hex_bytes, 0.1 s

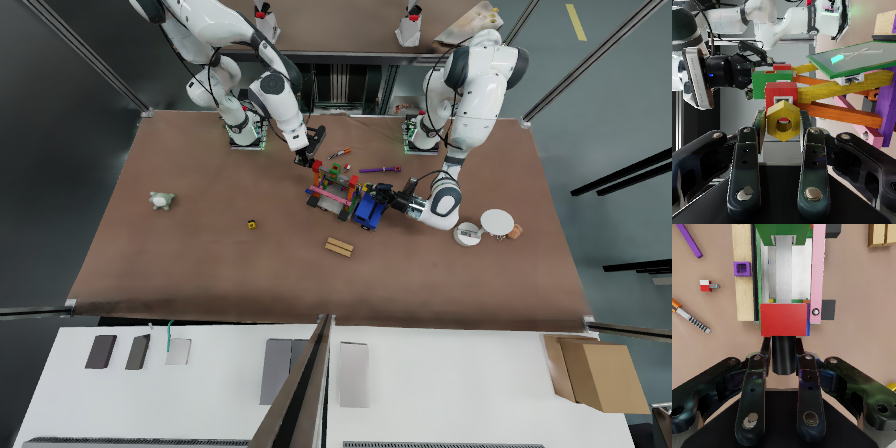R -108 770 527, 18 98 -5, -43 4 -90, 24. L 134 777 410, -90 0 43, 0 100 -1, 30. Camera 1053, 0 95 31, 100 0 0

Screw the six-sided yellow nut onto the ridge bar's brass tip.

800800800800800800FFF800800800800800800FFF
